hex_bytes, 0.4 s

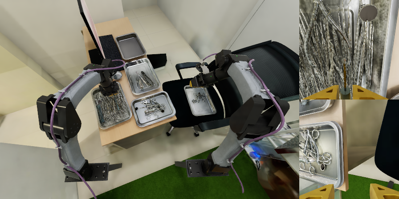R 250 570 379, -56 82 14, 82 51 28, 29. L -223 651 368, 1 99 11, 93 -5 37, 8. Camera 736, 0 89 45, 100 0 0

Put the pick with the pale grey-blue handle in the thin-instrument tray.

800800800800800800B2A8317BC89C8147FA7F6F73
